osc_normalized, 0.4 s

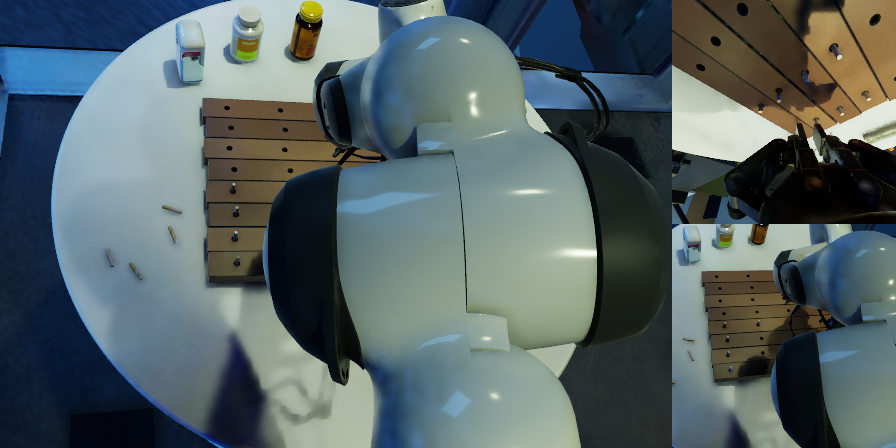R 568 -165 86, -32 -39 -86, 75 -66 2, 17. Camera 105 192 850, 48 -22 -85, -6 -98 21

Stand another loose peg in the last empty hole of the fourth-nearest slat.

[-0.045, -0.252, 0.001, 0.317, -0.265, 0.050, 0.61]
